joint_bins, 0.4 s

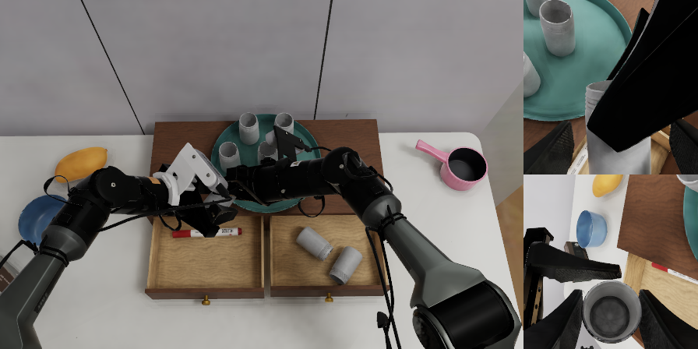R joints 24 116 -92 62 51 -14, 409 37 221, 14 83 -54, 13 -55 -82, 39. L joints -16 107 -81 -46 50 58, 393 53 213, 23 -65 -72, -81 -54 24, 66. Camera 76 -25 969, 43 0 -90, -2 -100 -2

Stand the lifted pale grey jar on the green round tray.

125 123 127 118 124 124 66 132 108 135 158 149 155 169
